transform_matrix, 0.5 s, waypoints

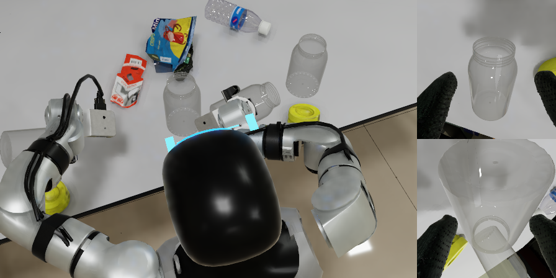R 372 -138 61, 55 -31 -77, 83 21 51, 71. L 374 224 106, 41 14 -90, -91 15 -39, 73. Camera -213 107 967, 50 -15 -85, -28 -96 0
right matrix: 0.002 0.832 0.554 0.372 0.926 0.207 -0.314 -0.138 -0.376 0.514 -0.771 0.061; gripper: 0.071
left matrix: -0.085 -0.910 0.406 0.374 -0.979 0.153 0.137 0.224 -0.186 -0.386 -0.904 0.106; gripper: 0.073

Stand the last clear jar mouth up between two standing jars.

right matrix: 0.000 0.829 0.559 0.365 0.929 0.207 -0.306 -0.132 -0.370 0.519 -0.770 0.073; gripper: 0.074
left matrix: -0.087 -0.913 0.399 0.374 -0.981 0.148 0.125 0.224 -0.173 -0.380 -0.909 0.106; gripper: 0.074
